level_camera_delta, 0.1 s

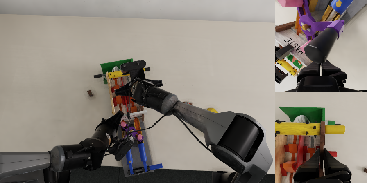R -10 730 322, -10 87 48, 98 0 20, 7. L -99 734 178, 8 82 56, -62 49 -61, 0. Camera 840, -1 93 38, 100 1 0

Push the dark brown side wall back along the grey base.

R507499509500502500493 L505501510500502499500
